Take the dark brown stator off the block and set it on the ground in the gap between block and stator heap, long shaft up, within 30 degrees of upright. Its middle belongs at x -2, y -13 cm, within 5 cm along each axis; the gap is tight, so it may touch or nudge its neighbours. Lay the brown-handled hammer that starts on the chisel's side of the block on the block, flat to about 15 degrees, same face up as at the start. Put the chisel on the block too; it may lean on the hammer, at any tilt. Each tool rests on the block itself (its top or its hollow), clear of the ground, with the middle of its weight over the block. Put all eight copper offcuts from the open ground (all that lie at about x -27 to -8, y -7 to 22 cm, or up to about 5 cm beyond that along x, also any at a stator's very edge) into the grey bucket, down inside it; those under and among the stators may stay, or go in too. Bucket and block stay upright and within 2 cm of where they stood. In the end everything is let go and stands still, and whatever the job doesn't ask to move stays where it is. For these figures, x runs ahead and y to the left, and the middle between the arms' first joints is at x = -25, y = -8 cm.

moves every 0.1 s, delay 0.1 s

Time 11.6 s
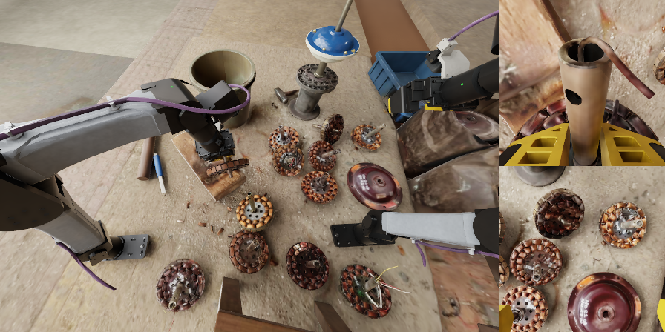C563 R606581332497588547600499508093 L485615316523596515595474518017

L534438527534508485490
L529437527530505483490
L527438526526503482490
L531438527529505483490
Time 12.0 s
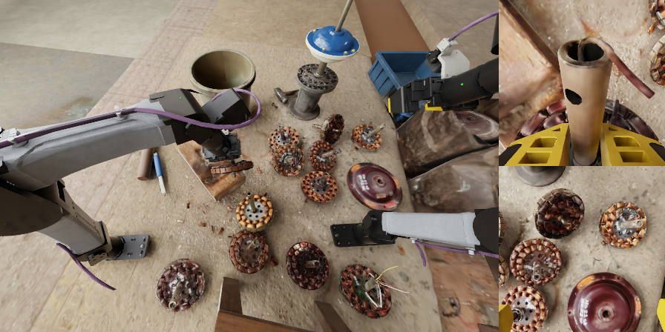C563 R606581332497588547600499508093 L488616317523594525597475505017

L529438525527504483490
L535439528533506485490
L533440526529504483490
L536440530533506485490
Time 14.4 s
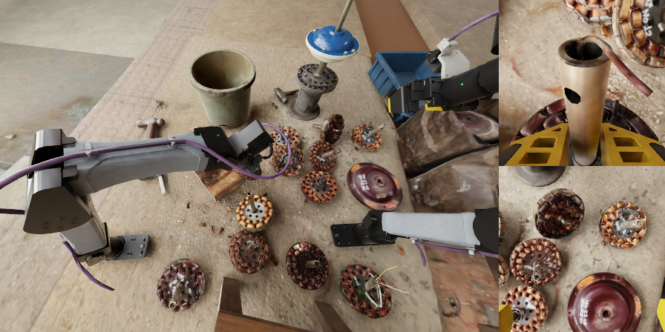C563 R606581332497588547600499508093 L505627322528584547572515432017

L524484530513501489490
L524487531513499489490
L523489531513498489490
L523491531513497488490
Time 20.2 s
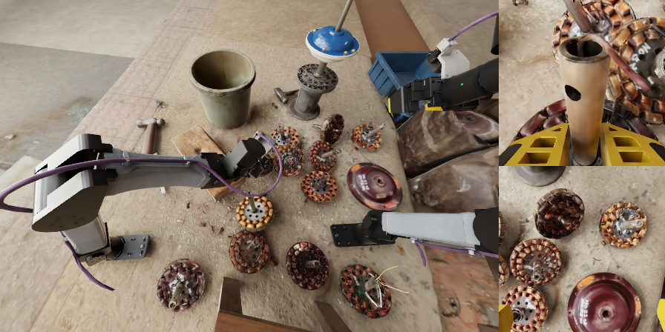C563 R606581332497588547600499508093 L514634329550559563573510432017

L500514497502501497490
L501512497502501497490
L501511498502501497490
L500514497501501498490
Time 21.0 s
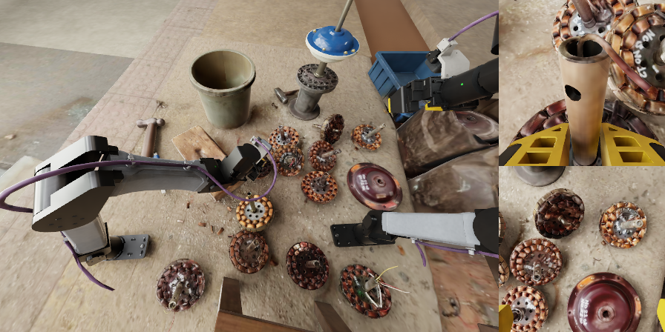C563 R606581332497588547600499508093 L513637328551557564573510432017

L498516496
L498516496
L498516496
L498516496
L499515496
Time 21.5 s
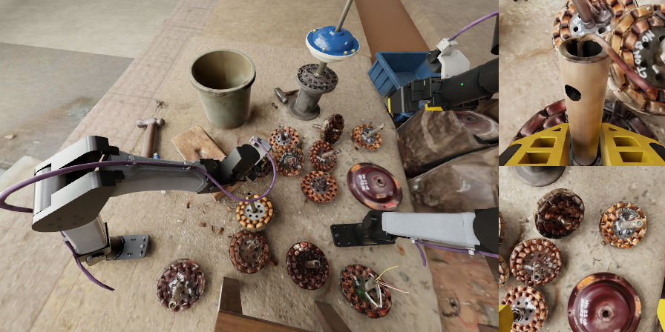C563 R606581332497588547600499508093 L512637328552556564573510432017

L499514497498501503490
L499514497498501503490
L499513497498501503490
L499515497498501503490
L499517497498500503490
L498518497498500503490
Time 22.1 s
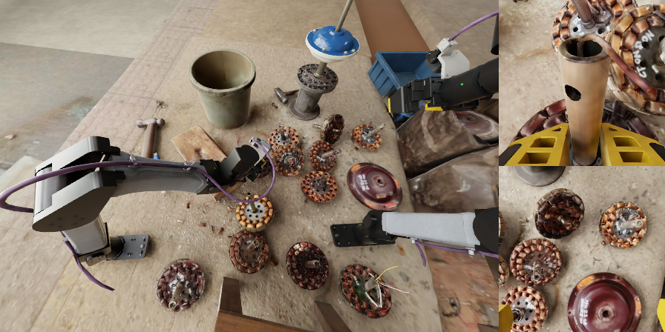C563 R606581332497588547600499508093 L512638328552556564573510432017

L498517498
L498514498
L498514498
L498514498
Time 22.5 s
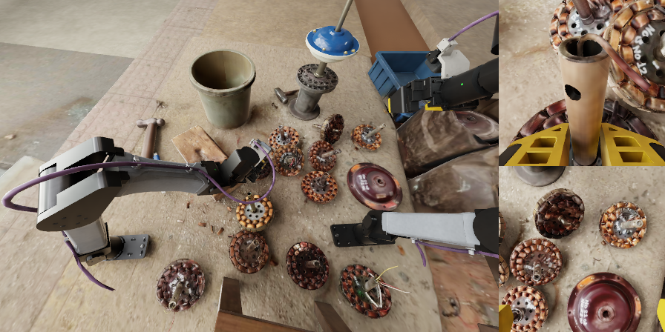C563 R606581332497588547600499508093 L513639328552556564573510432017

L498514498
L498514498
L498514498498500502490
L498514498498500502490
L498513499498500502490
L498513499497501502490
L498513499497501502490
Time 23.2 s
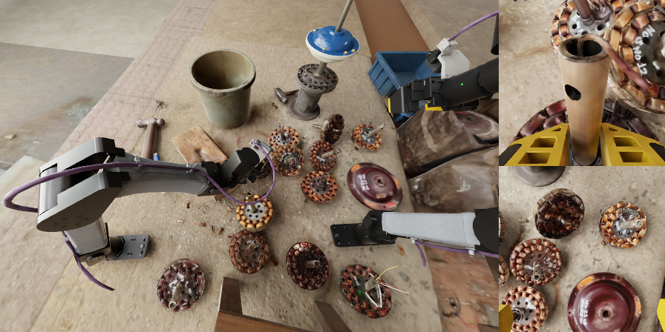C563 R606581332497588547600499508093 L513639328552555565573511433017

L498513498497501502490
L498513499497501502526
L498513498497501502526
L497514498497501503522
L490526495494501509500
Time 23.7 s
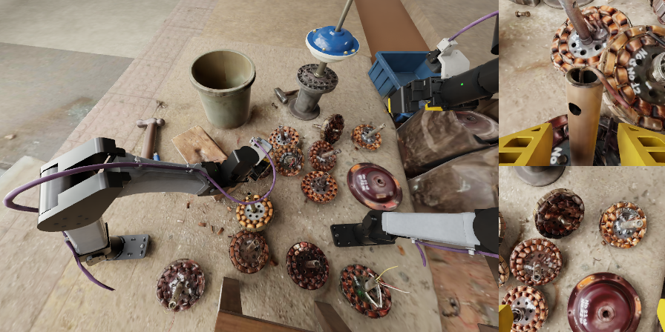C563 R606581332497588547600499508093 L515634329556548567574507433041

L488531493492501512500
L488531493492501512500
L480518483493501512500
L472503473494501511500
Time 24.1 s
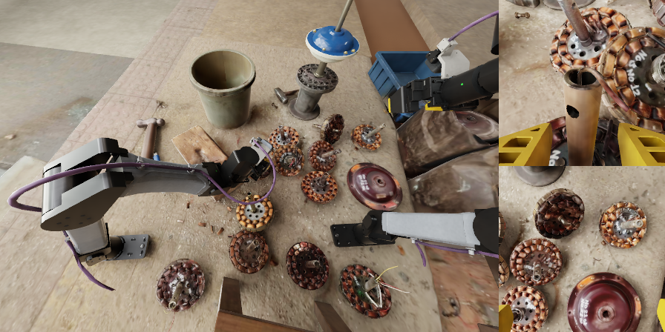C563 R606581332497588547600499508093 L515636329556549567574508433042

L460485463490500512495
L454463454487499512495
L454452458483497513493
L450462463479495517500
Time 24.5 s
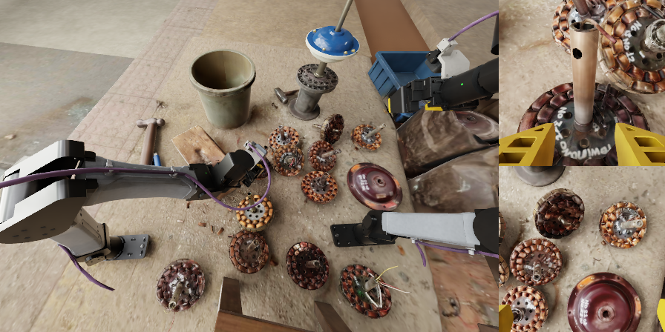C563 R606581332497588547600499508093 L507631320552558563573508432037

L447483467475494523494
L445494468472494527500
L438499465470492527495
L434497464470490525500
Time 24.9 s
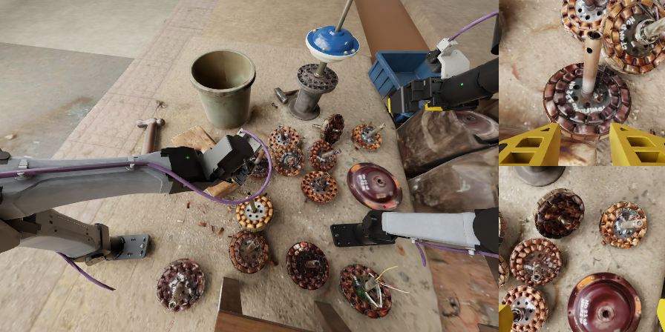C563 R606581332497588547600499508093 L500620314543573553575505434030

L428500462472486521495
L425501463474483517500
L425505463478481513500
L429508464481479509500
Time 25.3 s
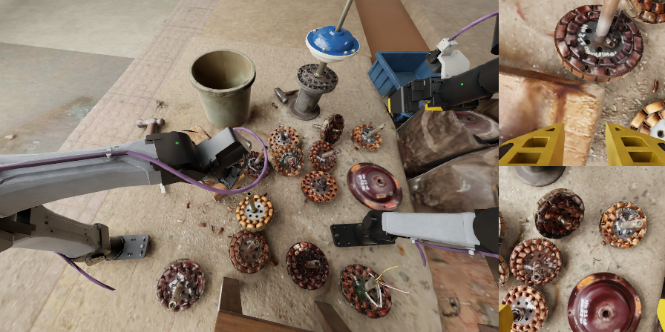C563 R606581332497588547600499508093 L488620307527588539581501441024

L430516464483478507500
L432521465485477506500
L436522468486476505500
L439521470488476504500
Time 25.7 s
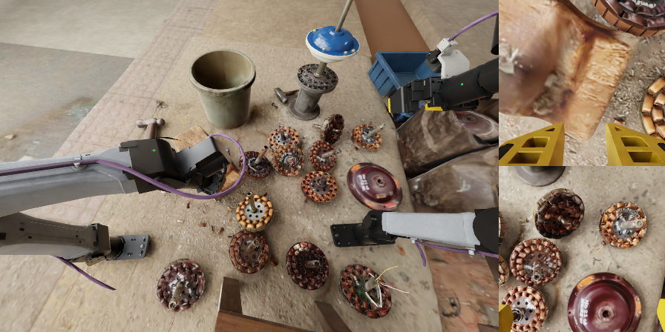C563 R606581332497588547600499508093 L474624299520593531591495458024

L442521471488475504500
L443523472488475504500
L447524475487475505500
L451525478487476507500
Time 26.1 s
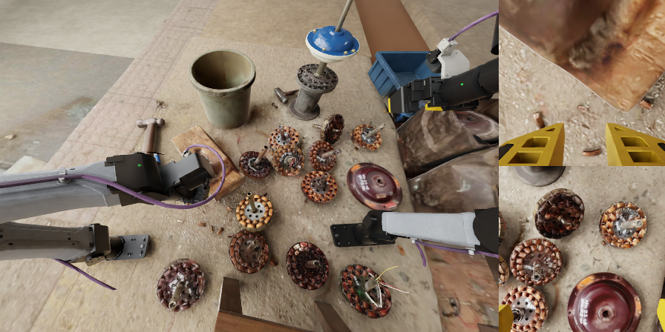C563 R606581332497588547600499508093 L462632292513596526597492479024

L460518483489480507500
L466517485491485507500
L470518487492488507500
L470520488492490508500
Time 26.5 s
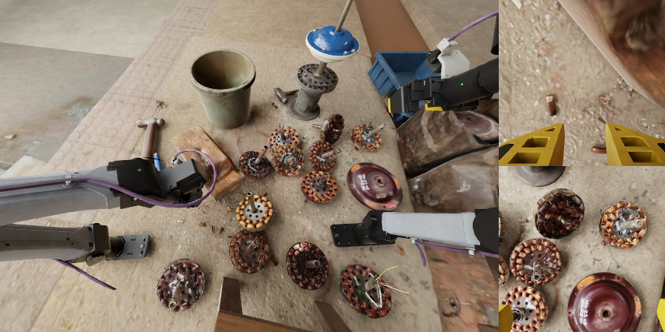C563 R606581332497588547600499508093 L456637289509597521600492495024

L471518489493492508500
L473517489493493509500
L473516488493494509500
L473516488493495510500
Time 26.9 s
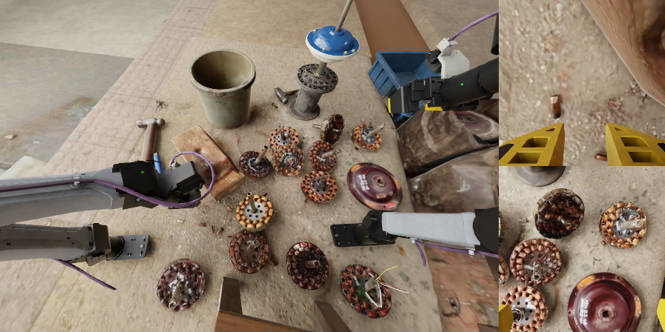C563 R606581332497588547600499508093 L454642289508598519600492503024

L472515488493495510500
L472515488493495510500
L473512488494496510500
L473510488494497509500
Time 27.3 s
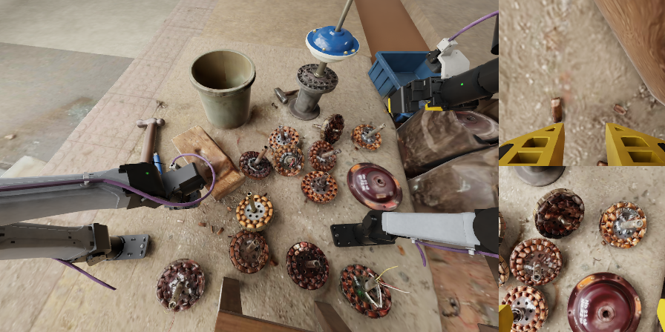C563 R606581332497588547600499508093 L453645289506598517600492506024

L474508489494498509500
L474507488494498509500
L475506488495498510500
L474506488495498510500
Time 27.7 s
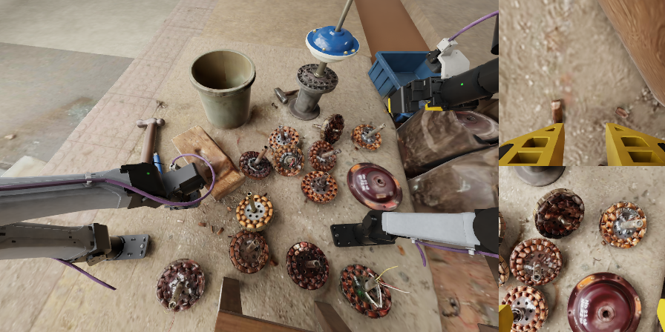C563 R606581332497588547600499508093 L453646289507598517599492507024

L474506488494498510500
L476505489495499509500
L479503490495499508500
L482502490496499507500
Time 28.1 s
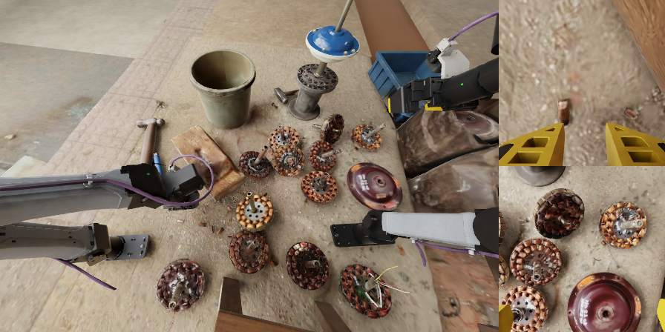C563 R606581332497588547600499508093 L451647288504599516600494508024

L486500492497499506500
L490499494498500504500
L494498497
L497498499
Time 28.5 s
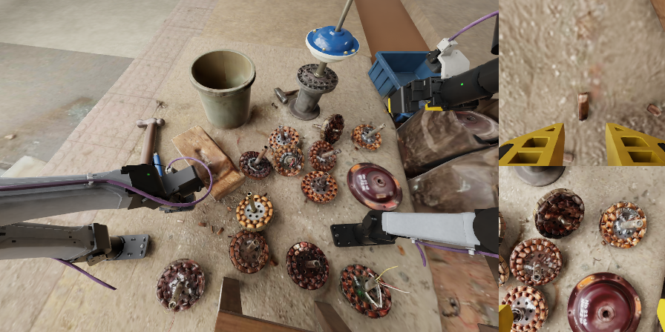C563 R606581332497588547600499508093 L448647286499599513600500509024

hold
L501498501
L502498501
L501498501
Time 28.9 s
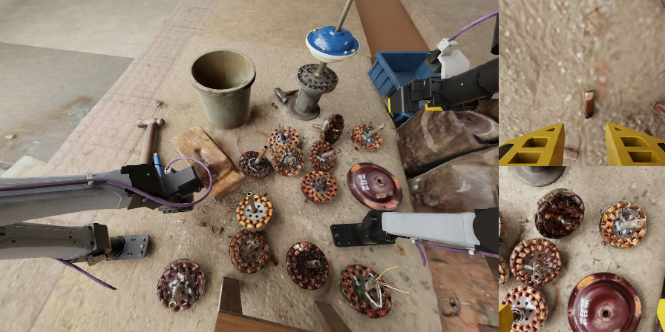C563 R606581332497588547600499508093 L447647286498599512600501509024

hold
hold
hold
hold
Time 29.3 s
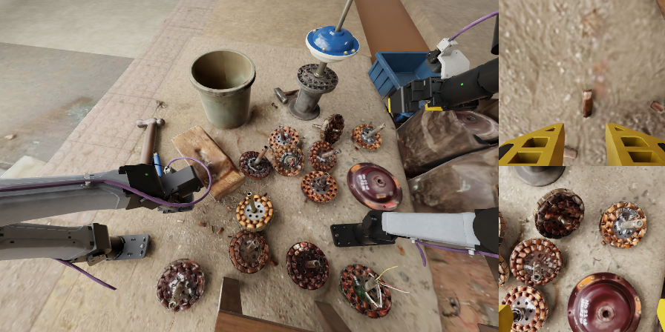C563 R606581332497588547600499508093 L447647286499599513600500509024

hold
L501507502500499500500
L502512504
L503516505
L505515506
L506514506
L507512505
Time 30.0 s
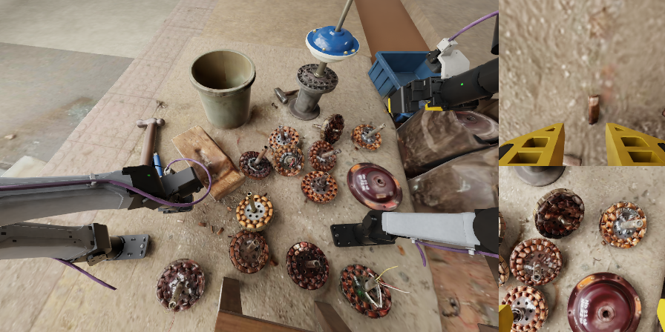C563 R606581332497588547600499508093 L446649286498599512599501510024

L507510505
L506509504
L505508503
L504508503
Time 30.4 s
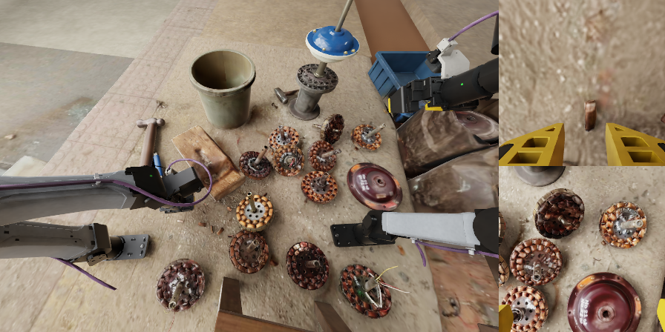C563 R606581332497588547600499508093 L446651287498599513599500510024

L504508503
L505508504
L505509504501500499500
L504508504
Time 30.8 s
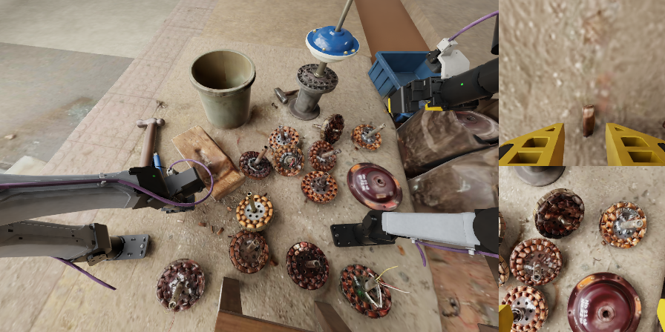C563 R606581332497588547600499508093 L447652287498599513599501510024

L503508503
L503509503
L503506502
L503504502
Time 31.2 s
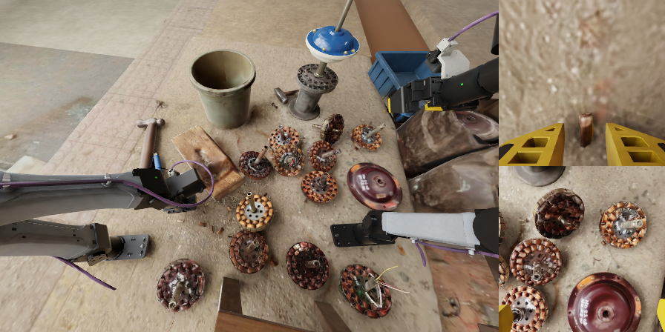C563 R606581332497588547600499508093 L447654287499599513599500510024

L502502502
L501502502
L501502501
L501502501
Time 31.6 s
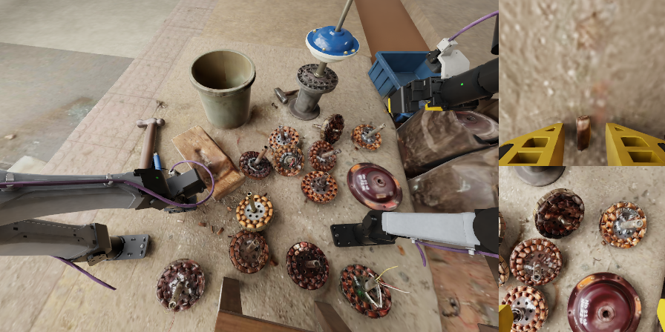C563 R606581332497588547600499508093 L448655288499599513599499511024

hold
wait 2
L500501500500500501476
L500501500500500501476
L499501500499500501492
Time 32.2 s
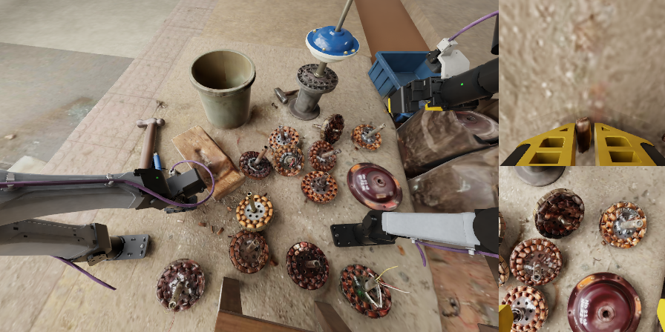C563 R606581332497588547600499508093 L448655288500599514599499511007

L500501500499500500495
L500501500500500500495
L500501500499500500495
L498490501502501499495
L497479501505503497495
L495474504512506494495
L492470506518508490495
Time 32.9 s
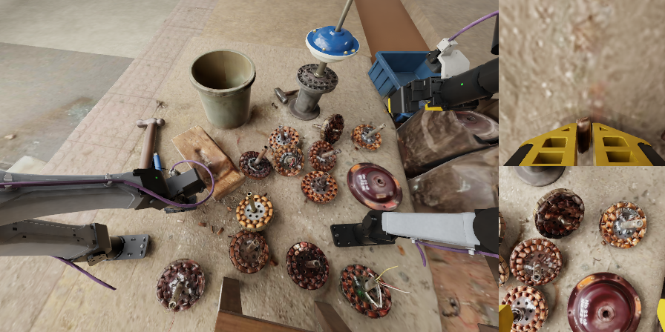C563 R606581332497588547600499508093 L448654288501599515600497509006

L491471508523510489495
L495473510525511488495
L501472514527512488495
L503470518529511487495
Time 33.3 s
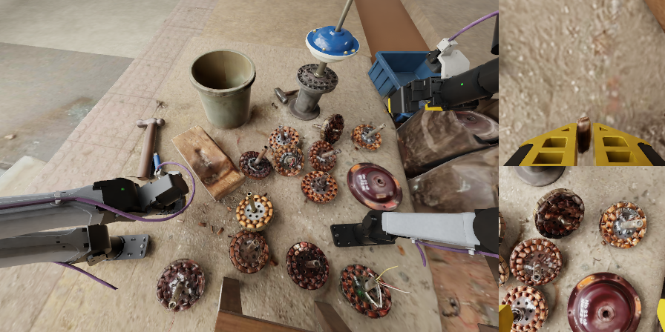C563 R606581332497588547600499508093 L442648288512594531599488499006

L508461528530511487495
L511454537530510487495
L519443550529509488495
L521438559527508489495
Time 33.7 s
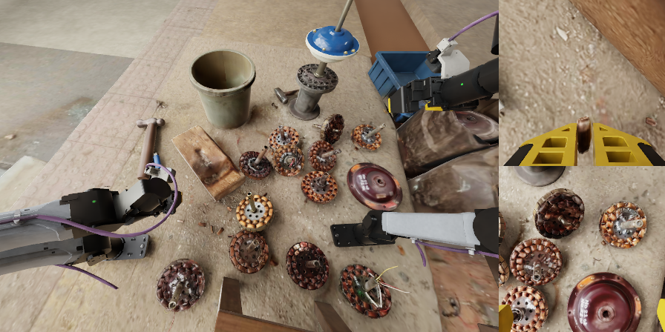C563 R606581332497588547600499508093 L442641295525583550597480485006

L525433563524507491495
L527441547519507491495
L532439546517508490495
L532440547514508491495
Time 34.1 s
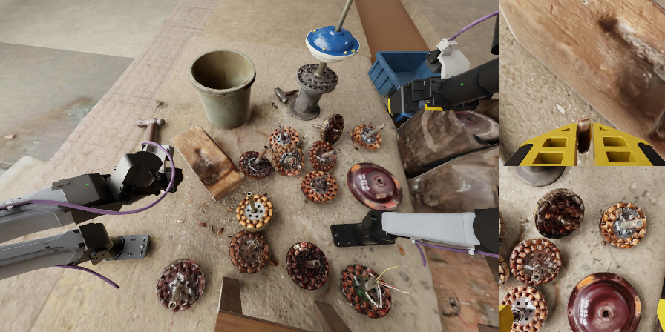C563 R606581332497588547600499508093 L445630310529573562596480479006

L534433558513506491495
L530441544512506490495
L530441543511506490495
L529442544510506492495
